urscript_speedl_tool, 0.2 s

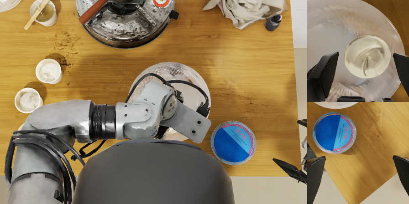R 259 647 32, -54 74 39, 59 0 81, 82. L 36 731 84, 18 98 -11, -51 -1 -86, 69. Camera 774, 0 99 17, 100 0 0

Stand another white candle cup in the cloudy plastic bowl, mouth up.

speedl(in_tool([0.000, 0.000, 0.000, 0.00, 0.00, 0.00]), a=5) # right
rq_move(0) # right
speedl(in_tool([0.006, 0.001, -0.052, 0.00, 0.00, -0.01]), a=5) # left
rq_move(38) # left
